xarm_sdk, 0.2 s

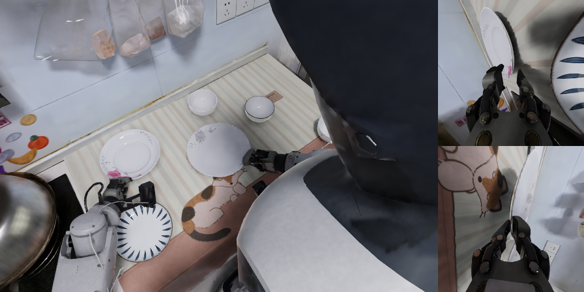R 336 -123 70, 78 45 -44, 38 21 90, 4. L 494 245 58, 68 -43 -59, -50 31 -81, 25. Camera 44 193 815, 44 -31 -84, -58 -81 0
right.set_servo_cartesian([335.8, -123.0, 70.2, 116.1, -0.4, 120.0])
right.set_gripper_position(27)
left.set_servo_cartesian([494.2, 245.0, 58.5, -126.0, 0.0, -122.3])
left.set_gripper_position(177)

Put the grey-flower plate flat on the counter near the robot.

right.set_servo_cartesian([325.7, -104.0, 64.0, 116.1, -0.4, 126.6])
right.set_gripper_position(0)
left.set_servo_cartesian([494.3, 244.9, 58.5, -126.0, -0.1, -122.3])
left.set_gripper_position(169)
